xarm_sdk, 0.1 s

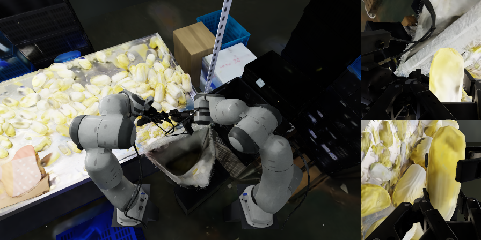R 480 162 135, 20 92 -33, 7 32 94, 40. L 433 165 137, -15 -70 -69, 15 68 -72, 57. Camera -174 44 1228, 50 3 -87, 1 -100 -3
right.set_servo_cartesian([480.4, 162.1, 134.8, 109.4, 0.2, 168.0])
right.set_gripper_position(386)
left.set_servo_cartesian([432.7, 165.2, 136.5, -134.0, 0.1, 167.7])
left.set_gripper_position(548)

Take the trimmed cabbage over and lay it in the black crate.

right.set_servo_cartesian([479.6, 155.3, 136.7, 109.2, 0.2, 167.9])
right.set_gripper_position(1)
left.set_servo_cartesian([436.6, 178.3, 146.1, -134.0, 0.0, 167.7])
left.set_gripper_position(717)
